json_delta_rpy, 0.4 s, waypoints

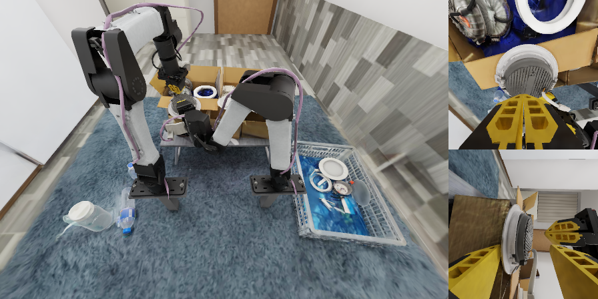R 263 141 396, 90 44 -4, 2 6 100, 72. L 334 163 452, 8 -4 -100, -30 -96 1, 0. Camera -248 -3 799, 61 -3 -79, -3 -100 2

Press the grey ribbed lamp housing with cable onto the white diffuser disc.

{"right": {"position": {"x": -1.0, "y": -3.1, "z": -19.6}, "rotation": {"roll": -3.7, "pitch": 2.0, "yaw": -0.2}}, "left": {"position": {"x": 0.3, "y": -0.3, "z": -8.4}, "rotation": {"roll": 0.7, "pitch": 1.8, "yaw": 0.0}}}
